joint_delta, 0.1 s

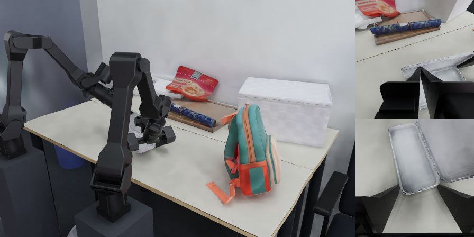R joints 21 117 54 0 -24 -36, 355 -36 18, 24 53 -81, 90 -44 -2, 83. L joints -15 103 49 12 7 5, 426 111 105, 67 -31 -67, -41 -91 1, 0. Camera -426 -775 601, 73 55 -40, 60 -80 0

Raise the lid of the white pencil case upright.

R500500500500500500497 L503508510499504509500
